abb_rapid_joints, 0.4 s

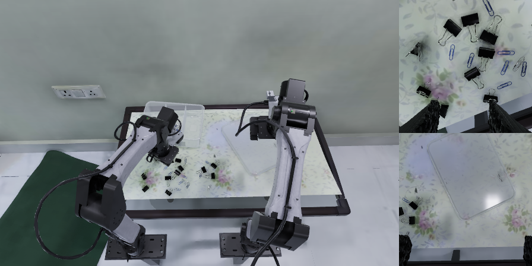R joints -14 78 99 -84 -5 -12, 277 -252 304, 46 -2 -89, -3 -100 1, 94. L joints -22 90 74 -68 -2 8, 279 98 131, 12 0 -99, -50 -86 -6, 42. Camera -153 -37 938, 56 0 -83, -2 -100 -2
T_ROB_R: MoveAbsJ [-14.3,77.7,99.2,-84.4,-5.0,-12.0], vmax, fine, tool0;
T_ROB_R: g_MoveTo 94.0;
T_ROB_L: MoveAbsJ [-21.6,89.9,74.0,-67.8,-2.3,8.4], vmax, fine, tool0;
T_ROB_L: g_MoveTo 41.9;

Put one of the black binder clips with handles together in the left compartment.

T_ROB_L: MoveAbsJ [-25.1,96.7,73.0,-64.2,-0.9,10.4], vmax, fine, tool0;
T_ROB_L: g_MoveTo 42.0;
